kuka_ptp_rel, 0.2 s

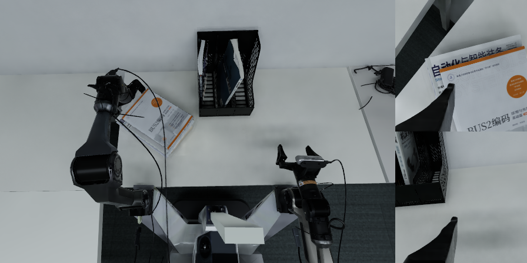R joints 3 -2 2 -7 24 10, 171 -299 156, 94 -2 -35, -5 -100 -7, 100. L joints 5 95 -77 4 57 -39, 381 333 183, 31 11 -94, 64 -75 12, 101. Camera -18 56 901, 34 1 -94, -2 -100 -2

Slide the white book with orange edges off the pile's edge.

L: PTP_REL {A1 0.67, A2 11.21, A3 -9.27, A4 1.64, A5 4.29, A6 -5.75}
